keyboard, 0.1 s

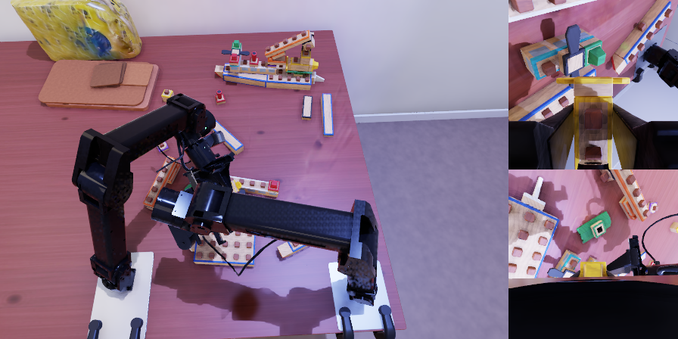R -117 686 275, -13 85 50, -40 -51 76, 31. L -80 730 329, 52 64 -57, 74 -67 -8, 31. Camera 851, 0 88 47, 100 0 0

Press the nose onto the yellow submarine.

R> d1 f1 w1 x31 L> x31
